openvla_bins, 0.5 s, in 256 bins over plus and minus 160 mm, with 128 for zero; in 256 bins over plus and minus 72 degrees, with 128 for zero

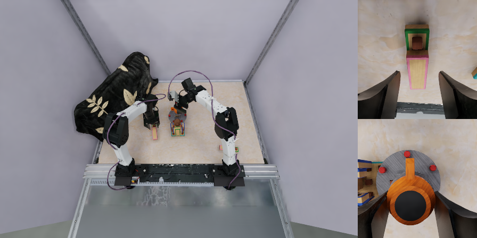R -6 -71 991, -68 33 66, -1 -90 44, 60. L -180 54 1025, 3 45 89, 98 -17 5, 53. Camera 979, -2 -48 -88

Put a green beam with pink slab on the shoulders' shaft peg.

125 128 125 129 128 128 56 128 130 132 127 127 128 156
